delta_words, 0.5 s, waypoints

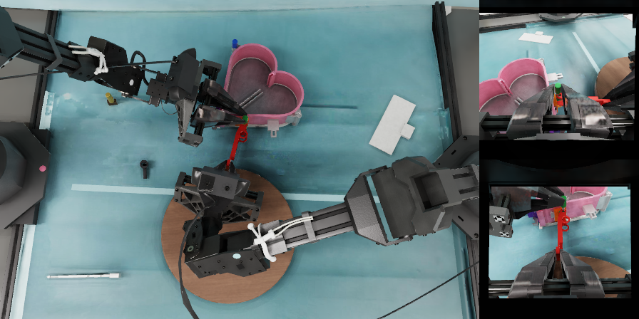R 10 773 207, 21 47 86, 97 0 -24, 5. L 32 734 292, 94 26 -20, -22 3 -98, 9. Camera 815, 4 96 27, 100 -4 0

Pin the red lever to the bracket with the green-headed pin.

R right 0 tipaway 0 close 5 L down 8 cw 1 tipleft 1 close 9
